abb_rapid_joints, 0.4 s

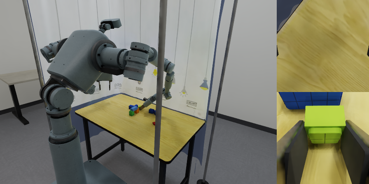R joints 25 104 -72 -32 -146 45 -119, 543 27 21, -13 70 -70, 98 18 0, 31. L joints -156 -98 93 -111 10 132 -42, 448 423 145, -1 1 -100, 68 -74 -1, 88. Camera -547 -847 686, 72 60 -34, 64 -77 0
T_ROB_R: MoveAbsJ [25.5,104.2,-71.6,-31.6,-146.4,45.1,-119.2], vmax, fine, tool0;
T_ROB_R: g_MoveTo 31.0;
T_ROB_L: MoveAbsJ [-156.1,-98.2,93.2,-110.8,9.8,131.5,-41.8], vmax, fine, tool0;
T_ROB_L: g_MoveTo 88.0;

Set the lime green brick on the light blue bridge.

T_ROB_R: MoveAbsJ [28.0,103.8,-71.2,-34.3,-146.2,44.7,-118.9], vmax, fine, tool0;
T_ROB_R: g_MoveTo 24.7;
T_ROB_L: MoveAbsJ [-156.1,-98.4,93.5,-110.7,9.9,131.5,-42.0], vmax, fine, tool0;
T_ROB_L: g_MoveTo 87.0;
